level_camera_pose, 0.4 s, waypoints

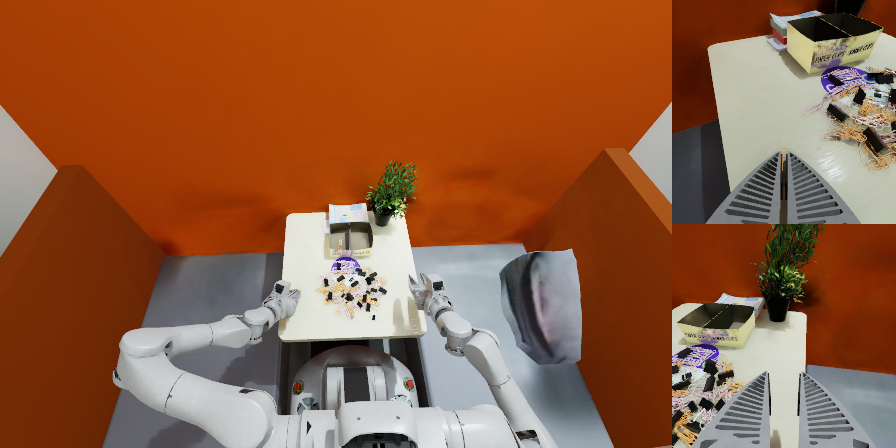R 275 1110 621, -13 53 84, 99 -1 16, 35. L -169 1222 620, 27 69 67, 93 0 -37, 4. Camera 1238, -1 79 62, 100 1 0
R569778405487553584599499516035 L458805405527569567593500463004

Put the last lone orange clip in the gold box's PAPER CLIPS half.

R569778405487553584599499516036 L457797405527569567593500463001
